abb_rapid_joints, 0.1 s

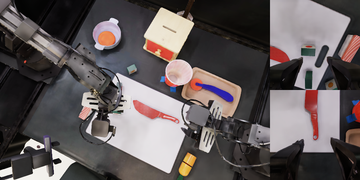R joints 1 -21 54 0 24 0, -12 -157 109, -1 54 -84, 100 4 1, 52. L joints -9 8 21 -9 57 66, -77 103 80, -15 -5 -99, -35 94 1, 48. Camera -118 -12 717, 21 10 -97, 42 -91 0
T_ROB_R: MoveAbsJ [1.1,-21.3,54.4,-0.1,23.9,0.1], vmax, fine, tool0;
T_ROB_R: g_MoveTo 51.7;
T_ROB_L: MoveAbsJ [-8.9,8.5,21.5,-9.4,56.8,65.5], vmax, fine, tool0;
T_ROB_L: g_MoveTo 48.1;

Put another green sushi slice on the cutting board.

T_ROB_R: MoveAbsJ [1.1,-21.3,54.4,0.0,23.9,0.1], vmax, fine, tool0;
T_ROB_R: g_MoveTo 52.7;
T_ROB_L: MoveAbsJ [-7.4,2.5,28.4,-8.7,55.7,61.0], vmax, fine, tool0;
T_ROB_L: g_MoveTo 48.8;
